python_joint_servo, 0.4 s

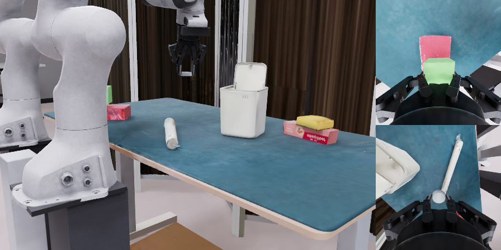R joints 10 -2 14 -133 14 137 80, 478 -7 226, 5 19 -98, -94 34 1, 37. L joints 15 -8 11 -158 3 151 19, 353 418 115, 1 1 -100, -66 -76 -1, 59. Camera -300 -1021 324, 60 77 -22, 79 -61 0
right.servo_j([0.180, -0.030, 0.240, -2.313, 0.236, 2.397, 1.394])
right.gripper.move(0.037)
left.servo_j([0.258, -0.139, 0.195, -2.758, 0.061, 2.629, 0.327])
left.gripper.move(0.059)

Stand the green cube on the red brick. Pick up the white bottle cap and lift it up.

right.servo_j([0.238, 0.108, 0.279, -2.178, 0.140, 2.443, 1.644])
right.gripper.move(0.000)
left.servo_j([0.254, -0.083, 0.217, -2.723, 0.027, 2.646, 0.408])
left.gripper.move(0.019)
